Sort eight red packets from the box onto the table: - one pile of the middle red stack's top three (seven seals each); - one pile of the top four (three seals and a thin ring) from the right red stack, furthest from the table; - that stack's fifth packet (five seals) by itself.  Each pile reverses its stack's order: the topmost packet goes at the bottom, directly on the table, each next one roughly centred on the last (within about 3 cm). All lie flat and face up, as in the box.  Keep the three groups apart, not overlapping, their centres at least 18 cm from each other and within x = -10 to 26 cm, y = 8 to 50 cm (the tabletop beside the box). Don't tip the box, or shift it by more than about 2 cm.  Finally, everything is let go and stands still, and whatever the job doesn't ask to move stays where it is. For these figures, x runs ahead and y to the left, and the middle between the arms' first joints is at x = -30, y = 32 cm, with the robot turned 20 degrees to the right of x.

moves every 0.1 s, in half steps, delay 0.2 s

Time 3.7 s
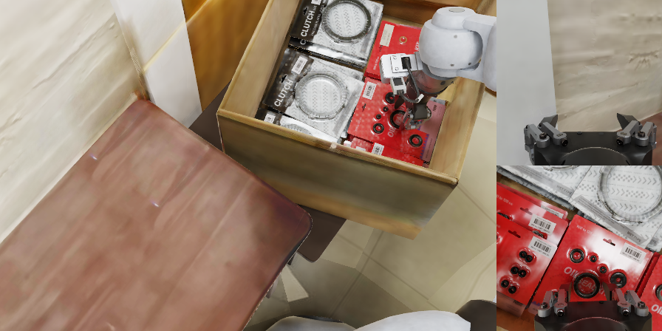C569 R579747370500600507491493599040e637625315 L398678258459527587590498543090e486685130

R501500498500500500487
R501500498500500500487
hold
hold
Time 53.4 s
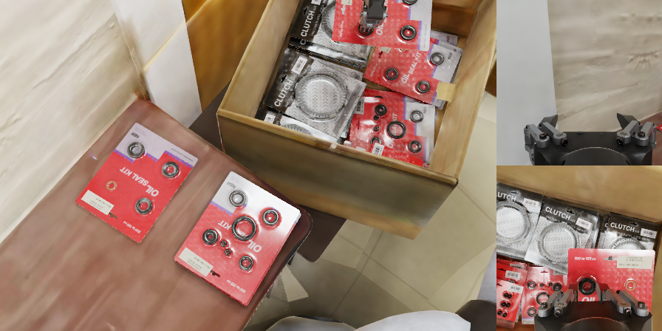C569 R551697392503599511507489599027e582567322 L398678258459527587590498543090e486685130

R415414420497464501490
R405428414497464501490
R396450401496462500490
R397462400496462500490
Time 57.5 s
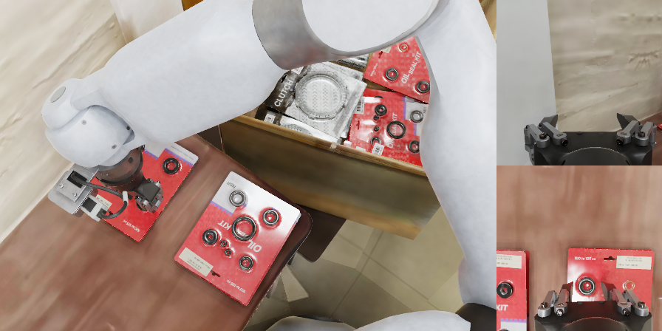C569 R456710313499600499414500551044e531580321 L398678258459527587590498543090e486685130

R543422538502504501500
R566416561502512501500e597458515
R581422571502516501500e608462515
R594438576502524501500
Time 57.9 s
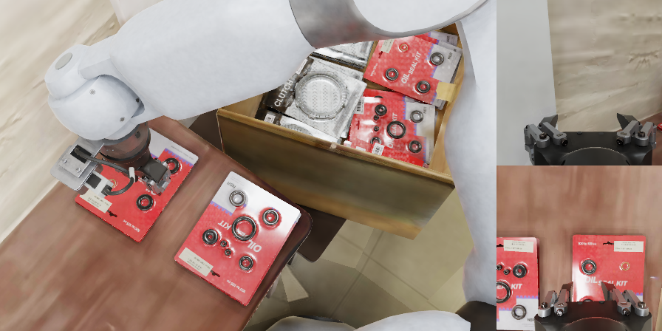C569 R464695321499600500416499554044e542573321 L398678258459527587590498543090e486685130

R602450579503530502500
R611468580503536502500
R612476578503540502500e597472484
R613488579504542500500e582474477
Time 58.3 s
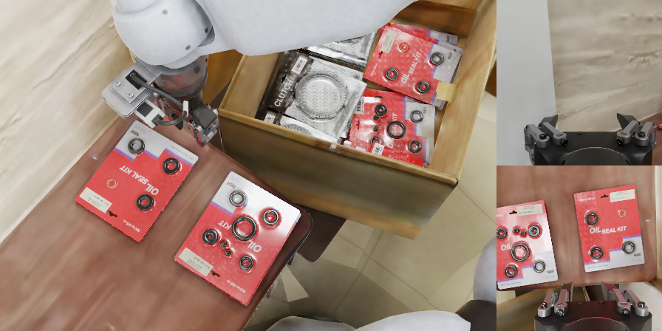C569 R484684338498600502429497570044e563567322 L398678258459527587590498543090e486685130

R616496583504542500500
R616520576503542499500
R613536572503542499500e561502493
R612552566503540499500e546504493
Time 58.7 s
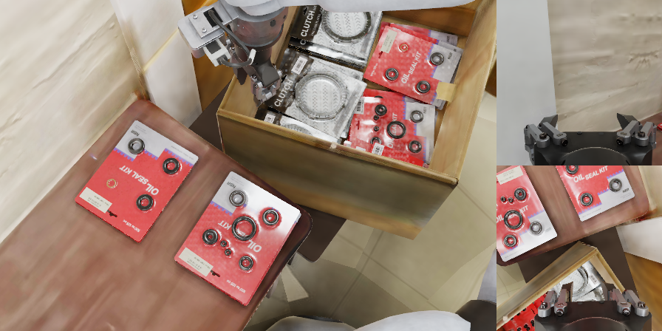C569 R507684355498600506453494588044e581565320 L398678258459527587590498543090e486685130

R614558567506542499500
R612566559504542498500
R606570556503542499500e531522510
R605576558503542499500e516522512
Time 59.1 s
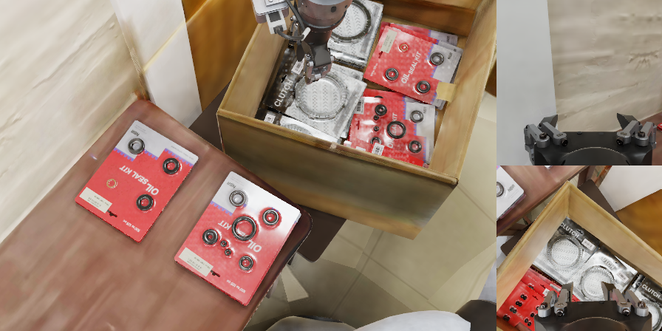C569 R529695368501600510480491598044e591569321 L398678258459527587590498543090e486685130

R609576560504542498500
R606580556502540497500
R604582557502538497500e508540526
R602582555502532497500e492536528
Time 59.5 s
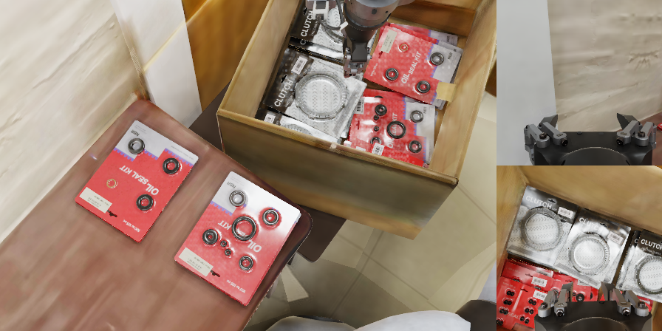C569 R550710380504599511509488599044e596576325 L398678258459527587590498543090e486685130

R604582557502526497500
R594576550501518498500
R585570545501514498500e483538527
R566554538501508498500e471526524
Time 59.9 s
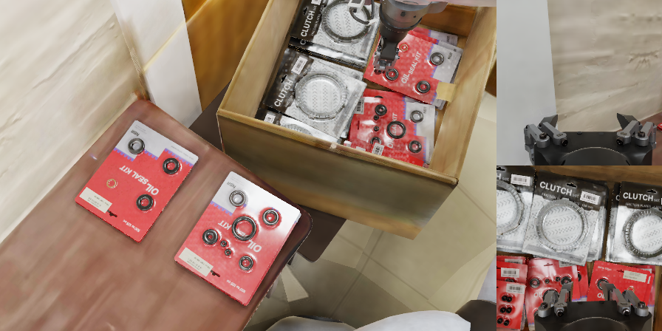C569 R570726390507599511527487595044e597584330 L398678258459527587590498543090e486685130

R558544531
R535530519
R524520510
R509508505e488500504
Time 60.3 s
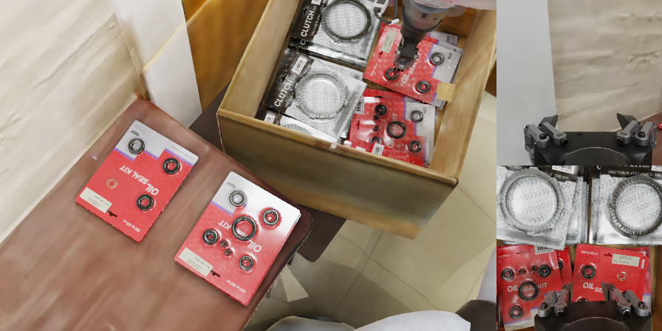C569 R581736396508599512530486594044e594590334 L398678258459527587590498543090e486685130

R503502502e487496502
hold
hold
hold
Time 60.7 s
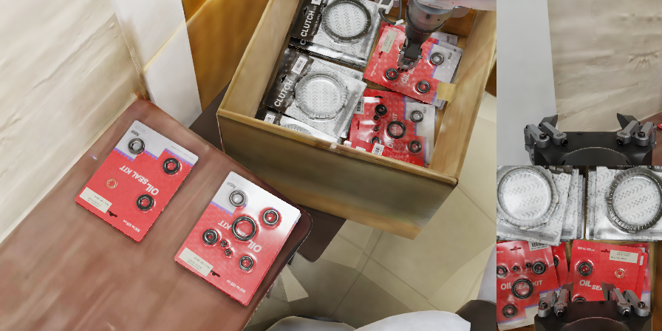C569 R582736397508599512530486594044e593591335 L398678258459527587590498543090e486685130

hold
R496514502
R491526506502500501500
R489546510502500504500
R487558511504500505500
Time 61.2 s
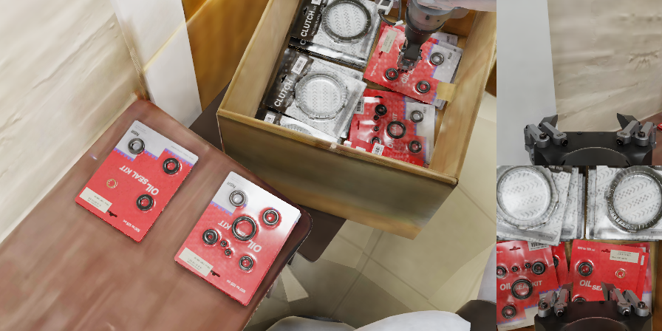C569 R581739397508599512530486594044e592593336 L398678258459527587590498543090e486685130

R494556506
R496546502
R498530503
R499518502
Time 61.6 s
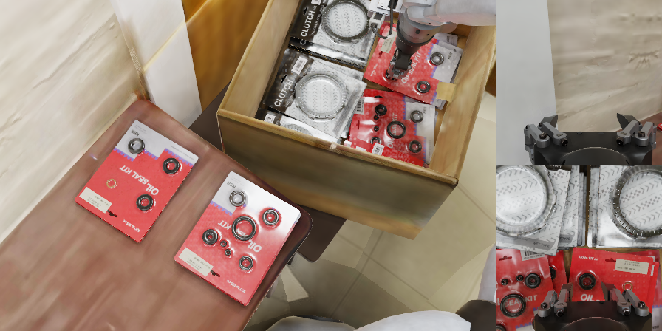C569 R579749399506599513530485594044e591600339 L398678258459527587590498543090e486685130

R498506503
hold
hold
hold
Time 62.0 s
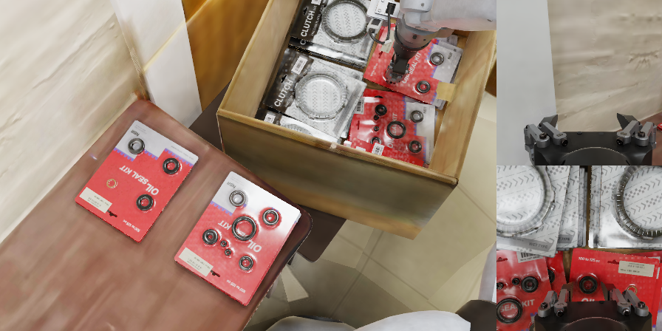C569 R579751399506599513530485594044e590602340 L398678258459527587590498543090e486685130

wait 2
R500502500501498503469
R500502500501498503469
R504502498500500500478
R504502498499500497487
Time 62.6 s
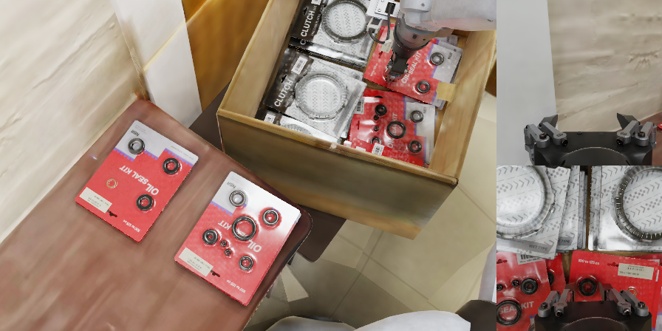C569 R579752399504599514530485594027e590602340 L398678258459527587590498543090e486685130

R503502499498500499487
R501502498500500500487
hold
hold
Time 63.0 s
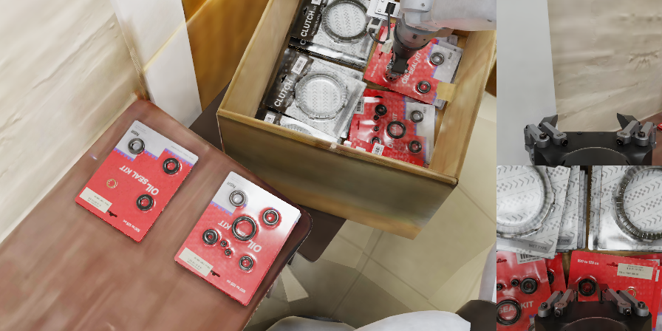C569 R579752399505599514530485594027e590603340 L398678258459527587590498543090e486685130

hold
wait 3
R508494495499502497490
R513490494497502493490
R509474496
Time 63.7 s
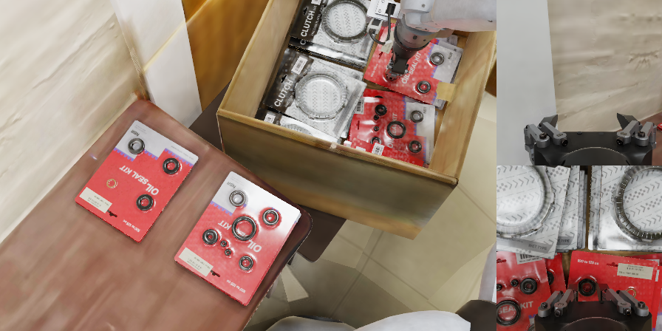C569 R579751399505599514530485594027e590602340 L398678258459527587590498543090e486685130

R502462501
R483446508
R470438507
R439442515502498501490
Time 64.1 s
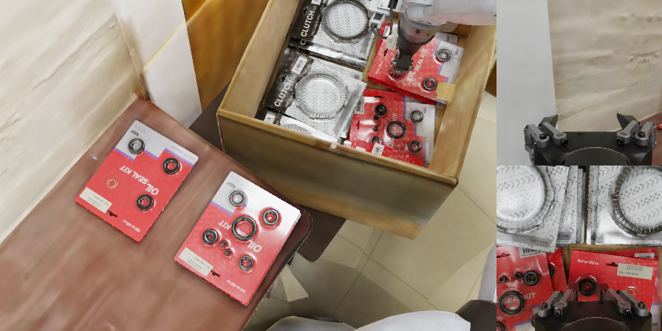C569 R580745398508599513530486594027e590598338 L398678258459527587590498543090e486685130

R422452516502496501490
R414434494499492502490
R418408478499490502490e458426472
R425390461499484502490e464406455
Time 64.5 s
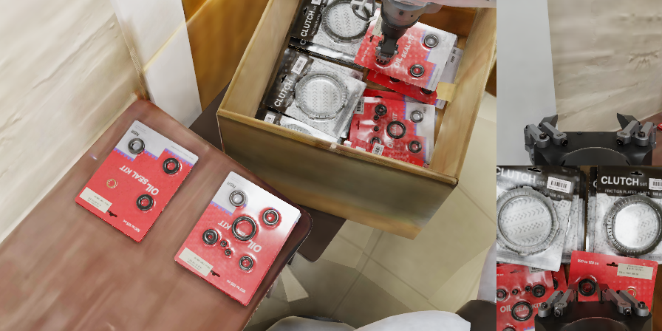C569 R567733400507599513528486595027e586589335 L398678258459527587590498543090e486685130

R438384448498478499490
R449382438497472501490
R451382435496468502490
R448390428496466502490e491414422
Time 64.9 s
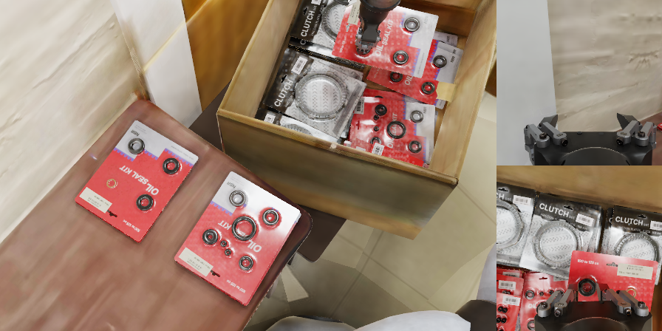C569 R553711390504599512513487598027e581572326 L398678258459527587590498543090e486685130

R441396424499464502490e485420421
R435408415497462501490
R425418412496460500490
R413430409497460501490
